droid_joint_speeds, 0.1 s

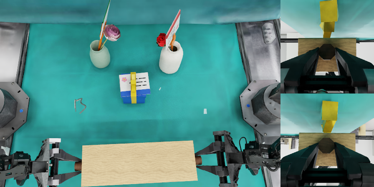R joints 55 -5 57 89 -43 132, -180 -183 105, -1 81 -58, -100 -2 -2, 26. L joints -57 0 53 -92 -45 -131, -193 171 108, 4 -81 -58, 100 4 1, 26. Camera -222 0 827, 33 -2 -94, -1 -100 2

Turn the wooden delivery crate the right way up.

[0.31, 0.15, 0.05, -0.23, -0.69, 0.17, 0.82, -0.22, 0.09, 0.05, 0.30, -0.59, -0.11, 0.82]
